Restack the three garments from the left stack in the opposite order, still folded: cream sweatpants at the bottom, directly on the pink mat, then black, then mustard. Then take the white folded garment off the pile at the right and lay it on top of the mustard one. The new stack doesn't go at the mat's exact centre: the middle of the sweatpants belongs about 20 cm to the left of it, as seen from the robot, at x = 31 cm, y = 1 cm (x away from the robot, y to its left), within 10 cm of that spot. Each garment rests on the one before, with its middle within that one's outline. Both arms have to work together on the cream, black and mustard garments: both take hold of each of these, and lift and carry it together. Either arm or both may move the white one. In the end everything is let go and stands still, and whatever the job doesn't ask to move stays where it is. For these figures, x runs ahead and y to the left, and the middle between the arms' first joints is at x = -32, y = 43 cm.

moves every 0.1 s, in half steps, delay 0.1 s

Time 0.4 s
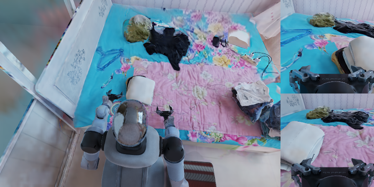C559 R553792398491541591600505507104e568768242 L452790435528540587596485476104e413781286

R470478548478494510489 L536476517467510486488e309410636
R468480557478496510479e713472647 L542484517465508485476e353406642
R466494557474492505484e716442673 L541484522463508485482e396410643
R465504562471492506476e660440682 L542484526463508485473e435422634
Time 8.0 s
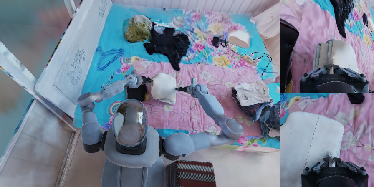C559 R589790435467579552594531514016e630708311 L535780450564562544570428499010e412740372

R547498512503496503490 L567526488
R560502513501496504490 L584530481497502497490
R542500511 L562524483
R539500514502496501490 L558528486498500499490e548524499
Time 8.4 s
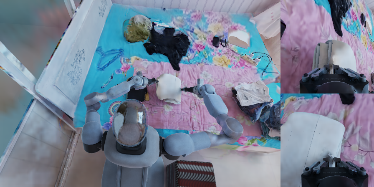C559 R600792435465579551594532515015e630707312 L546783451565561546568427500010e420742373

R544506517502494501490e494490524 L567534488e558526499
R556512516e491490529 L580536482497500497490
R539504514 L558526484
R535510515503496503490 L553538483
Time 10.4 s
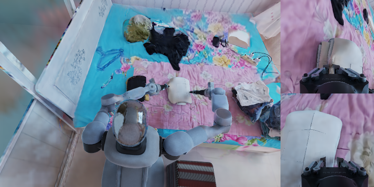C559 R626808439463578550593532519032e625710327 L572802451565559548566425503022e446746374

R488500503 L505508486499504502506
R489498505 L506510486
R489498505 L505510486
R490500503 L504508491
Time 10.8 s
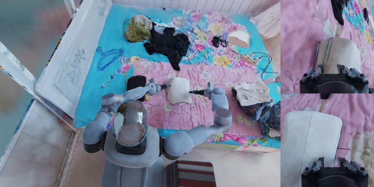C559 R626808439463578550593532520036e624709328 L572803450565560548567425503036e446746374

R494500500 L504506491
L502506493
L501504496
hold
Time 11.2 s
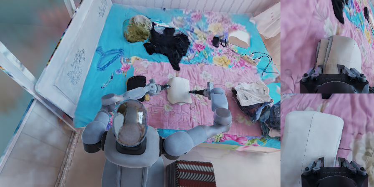C559 R625809439462578550593532520036e625708327 L573803449565560547567426503036e446746374

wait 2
R495470497501500498500 L484488494499500502500
R490442494503502495500 L468474488498500507500
R489448497 L472472497
R468454498504498499500 L466468499499500504500
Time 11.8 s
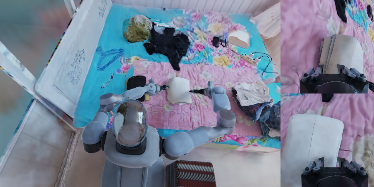C559 R624801438464578551593530519036e627705322 L569801447563563546569428503036e441745375

R457452495501500496500 L446472494498500507500
R449436497503502495500 L435462499498500509500
R456452500 L458470497
R452466499504498499500 L458472499501500504500
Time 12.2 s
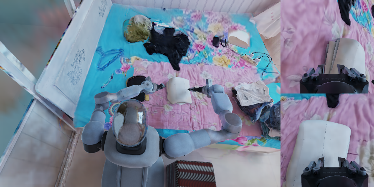C559 R618793437468579553595527518036e629701316 L559797446559567544573432505036e434742376

R445470496503500495500e505480482 L439478498498500507500
R427460499e503478482 L426472502498500507500
R446472498501498498500 L451474503
R448480498 L452480501499500504500
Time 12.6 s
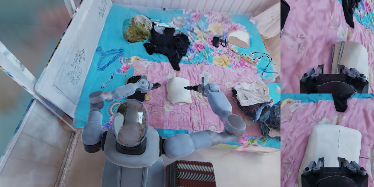C559 R606786437469578554595524519036e630698312 L547793445556570543576435506036e424739376

R439482498501502498500 L441482498498500507500
R423476500503500495500 L427476506500500506500
R444482499 L450482506
R444486499501498498505 L450484506501500504505
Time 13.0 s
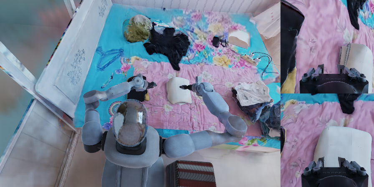C559 R594783437472579555596522518036e630697312 L535791444553573542579439507036e416737375

R438488501501502498505e495484514 L440486502499500504505
R418484504503500497500e495480520 L427482506500498506500e454496484
R442490501 L450486506e470500488
R444494499 L455490502499500502500
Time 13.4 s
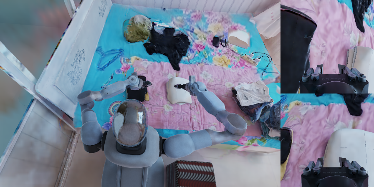C559 R582780437474578556597519517041e630695314 L524788444551576541581442507040e408735373

R438498502501500498500 L440494500497500505500
R420494503503498495500 L425490508498498507500
R442496499 L452488507
R442502499501500498500 L454488506501500502500e473500487
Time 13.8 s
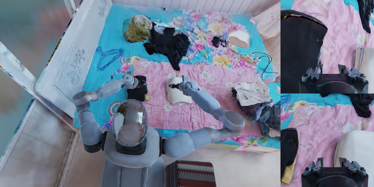C559 R570780438476578557597517517041e628694319 L513788444548578540583445508040e401734370

R437506505e484488540 L443492503499500504500e470500481
R417506500501498498500e480486549 L429496507498498507500
R449502502 L452496505
R447504502501500498506 L452494507499500504506
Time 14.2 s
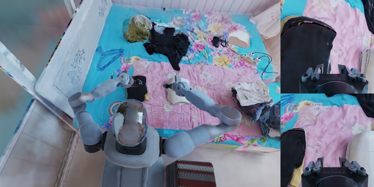C559 R558781438478578558597515517041e625692327 L502788444545581538585448509040e395732367

R440508506501502496506 L444494507499500504506
R419512501501498496500 L432494510500498506500
R444508501 L452496507
R449514502501500498500 L457496508499500504500
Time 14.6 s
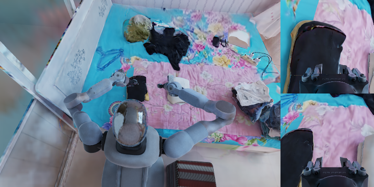C559 R546782439480578559598512516046e620692335 L492788445542583537587452509046e390730364

R442520508501502496500 L450500506498500507500
R422524505501500496500 L435502512498498507500e479496485
R447516504e475524538 L455500510e487498489
R454524506501500498500e474530534 L457508510497498505500
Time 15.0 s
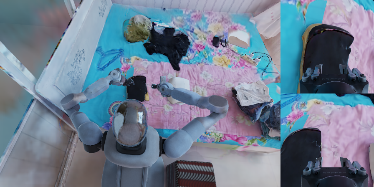C559 R534785441483578561598509515046e614694345 L482788446539585536589455509046e387729362

R451532509501502496500 L458514507496500509500
R446534507501502496500 L454514513498498509500
R459526509 L464508512500498506500
R479518506 L473506507
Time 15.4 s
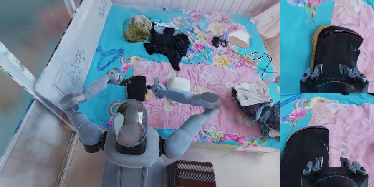C559 R525791442486577562599507514046e608698352 L475791446535588533591460510046e386728361

R488518508501500498500 L483506507499500504500
R490520509 L488510508
R488524503501502498500 L490510509499498504500
R495522504e488524510 L493508506e503484510
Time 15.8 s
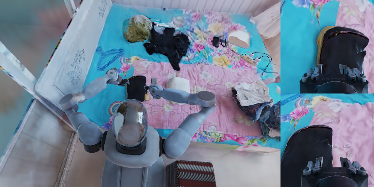C559 R522793444487577563599506514046e605700355 L473793447533589533592462510046e386728361

R492520502499500498500e490522509 L495504505499500502500e501482510
R493516504499500498500 L492502508
R493512506 L490504509501498504500
R493514506501502498500 L495506505
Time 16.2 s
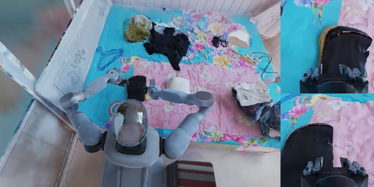C559 R521797444488577563599504513046e603703357 L472795448530590532593465511046e386726362

R495512505 L497502505
R496508501 L497500505
R502504501 Le502488506
Le502488506
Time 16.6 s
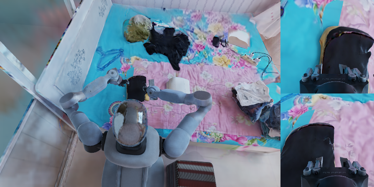C559 R520798445489577563599503513046e602704358 L472795448530590532593465511046e387726363

L495496505
L497496503
hold
hold
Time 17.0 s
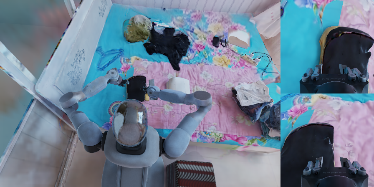C559 R520798445490577563599503513046e602704358 L472795448530590533593465511046e386725363

hold
hold
hold
R498518515 L507520511498502501500
R496534530500502500500 L515540523496504501500
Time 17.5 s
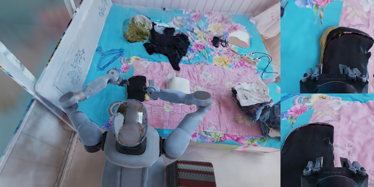C559 R520799446489576564599503513046e600705358 L472796449530590532593465511046e387725364

R496540532 L514548521
R498536530 L510548514
R500526521 L506538507
R498516515 L507526502e509492510
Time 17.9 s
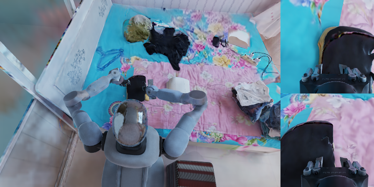C559 R519806451490577563599503512046e597708361 L474803453530590531593465510046e391727366

R498508509500500500460 L504516501498500501460e505484509
R499506504500500500460 L501506502501500502460
R504506501499500498465 L502502501500500500465
R502506499498500501484 L510500499499502498484
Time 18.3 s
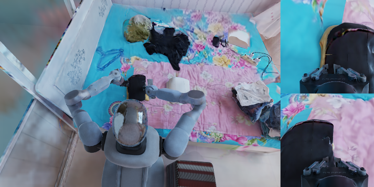C559 R519807453491576564599503511010e595709362 L474806453529591531593466511010e392726367

R499504498498500501491e501510498 L506500500500502500491
R499504498498500501491 L506500498500502500491e501490504
R499488496500500500491 L506484498500500500491e497482505
R499470496 L504468499
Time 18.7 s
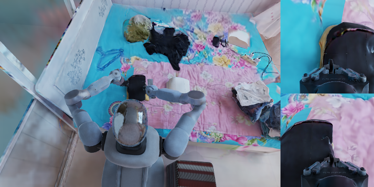C559 R519807453491577564599503511010e596709361 L475805453529591530594466511010e392724368

R497438497 L502438499
R496412501 L501416502
R493436506 L502438506
R500470508e509502493 L496476507
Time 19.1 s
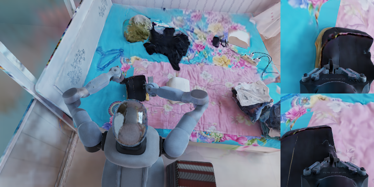C559 R518795452490577563599503512010e598705360 L476793453530590530593465510010e391720368

R505494503e507512494 L492502500
R502496501 L494504500
R503494503 L494502502
R503494503 L496500501
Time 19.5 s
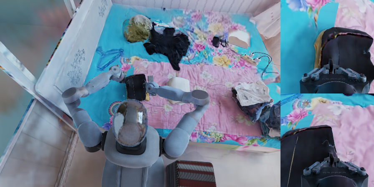C559 R518795452490577563599503512010e599706360 L476793452530590530593466510010e391720368

R503494503
R503496503
hold
hold
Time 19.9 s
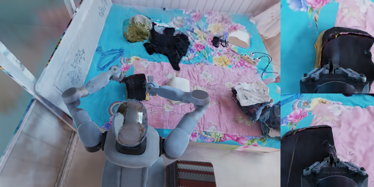C559 R519795452490577563599503512010e599706360 L475793452530591530593466510010e391719368

hold
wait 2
R516478500 L516478498501500498491
R531456500 L531454498500500494491
R556428501500498500491 L562428498503498487491
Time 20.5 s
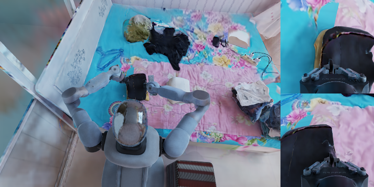C559 R521793452491577563599503512010e601704358 L477791452530590530593465511010e391719369

R575414500501496502491 L584416496504498484491
R576430498502496501491e559476442 L585432493504498484491
R563452497e544488450 L575450494503498487491e528528511
R555464495500496500491 L568464492501498487491e530538510
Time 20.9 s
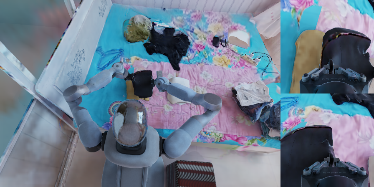C559 R537778452489577563599503514010e612698348 L492776451539586533589456512010e395718371

R539474498 L554476491501500489491
R539476498 L554478493501500489491
R551478496501496502491 L566480492501498487491
R565476495 L580476488502498485491e539544508
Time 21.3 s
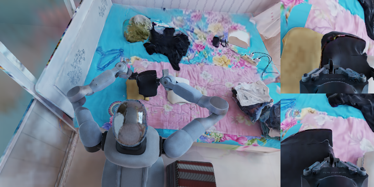C559 R548773451489576563599502515010e617696340 L503772450544583534585449513010e400723373

R540484495 L558482490503500489491e534548501
R542486495498496501491e513478473 L559488490501498487491
R553486496e518474466 L570486489500498485491
R567484496500496500491 L586482487502500485491
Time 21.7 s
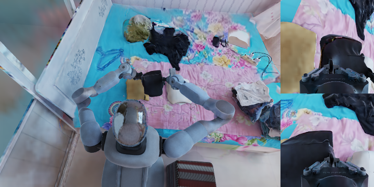C559 R560770451487577563599502517010e622694333 L515769449550579537580442514010e406730374

R543490497 L559488490501500489491e538536502
R543492497 L561492489503500489491e541546497
R553494498501496502491 L572496489502498485491
R567496496e512482468 L585492485502500483491
